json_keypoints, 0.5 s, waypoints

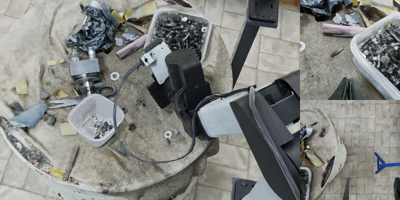R 278 -354 322, 49 0 -87, -1 -100 -1, 98. L 235 -1 50, 48 -66 -57, -69 -69 22, 5. Camera 177 428 792, 8 -43 -90, -98 -18 0
{"right": {"points": [218.4, -354.7, 426.5, 278.3, -295.3, 322.7, 277.2, -413.5, 321.8]}, "left": {"points": [177.3, 78.1, 119.2, 226.6, -9.9, 53.0, 243.7, 7.3, 47.5]}}

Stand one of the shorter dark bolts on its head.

{"right": {"points": [218.4, -354.7, 426.6, 278.3, -295.3, 322.8, 277.2, -413.5, 321.8]}, "left": {"points": [172.8, 92.8, 83.4, 238.4, 0.6, 42.4, 254.4, 14.5, 42.2]}}
